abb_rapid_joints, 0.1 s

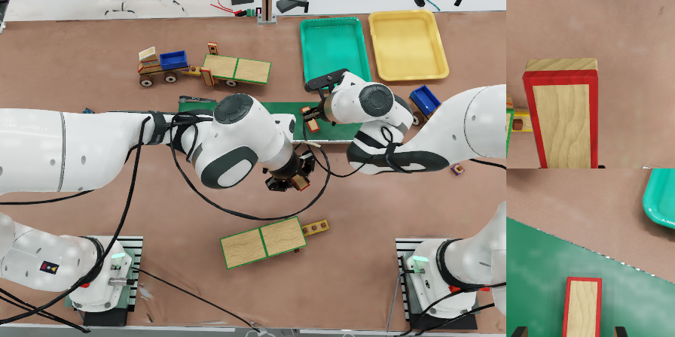R joints 73 10 -36 -142 -22 178 39, 454 -154 158, 43 21 -88, 38 -92 -4, 54. L joints -16 9 -54 -124 -17 150 -84, 191 -88 260, -12 -42 -90, 51 -80 31, 31. Camera -22 4 1024, 31 4 -95, 1 -100 -4
T_ROB_R: MoveAbsJ [73.3,10.1,-35.9,-142.1,-21.9,177.6,39.3], vmax, fine, tool0;
T_ROB_R: g_MoveTo 53.5;
T_ROB_L: MoveAbsJ [-15.8,9.3,-54.4,-123.8,-16.8,150.3,-84.2], vmax, fine, tool0;
T_ROB_L: g_MoveTo 30.7;

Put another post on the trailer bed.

T_ROB_R: MoveAbsJ [81.5,15.0,-44.1,-140.3,-24.9,178.9,46.0], vmax, fine, tool0;
T_ROB_R: g_MoveTo 53.2;
T_ROB_L: MoveAbsJ [-15.8,9.4,-54.4,-123.7,-17.0,150.1,-84.2], vmax, fine, tool0;
T_ROB_L: g_MoveTo 0.0;
